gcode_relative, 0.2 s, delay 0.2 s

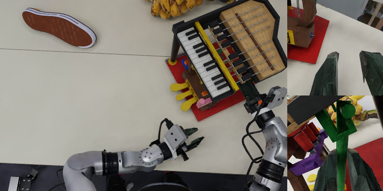R 384 -256 150, 91 41 0, 36 -80 -48, 12. L 240 -128 83, 43 -89 -18, -86 -46 24, 27. Camera 87 38 933, 31 0 -95, -2 -100 0

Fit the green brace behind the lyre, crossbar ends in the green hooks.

T1 G91 G1 X-0.3 Y1.2 Z-1.7 A0.0 B0.0 C0.0 S0.0
T2 G91 G1 X0.0 Y0.0 Z0.0 A0.0 B0.0 C0.0 S27.3
